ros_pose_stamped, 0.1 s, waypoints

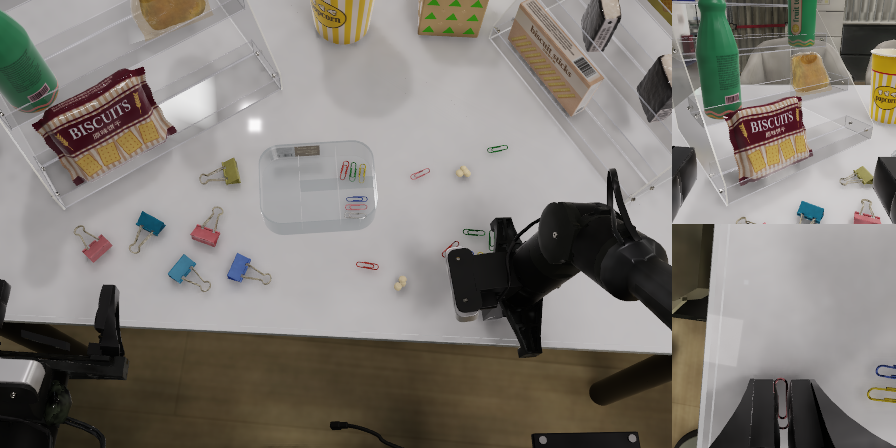R 231 -177 17, -7 20 -98, 99 14 -5, 4. L 180 289 178, 100 -1 -3, -1 -100 -6, 90. Camera 7 6 850, 36 1 -93, 4 -100 0
right_pose: {position: {x: 0.2309, y: -0.1771, z: 0.0168}, orientation: {x: -0.654, y: -0.749, z: -0.051, w: 0.094}}
right_gripper: {position: 0.0037}
left_pose: {position: {x: 0.1801, y: 0.2889, z: 0.1782}, orientation: {x: -0.719, y: 0.026, z: -0.695, w: 0.017}}
left_gripper: {position: 0.0896}

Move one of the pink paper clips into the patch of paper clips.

right_pose: {position: {x: 0.2325, y: -0.1779, z: 0.0324}, orientation: {x: -0.650, y: -0.753, z: -0.055, w: 0.085}}
right_gripper: {position: 0.0012}
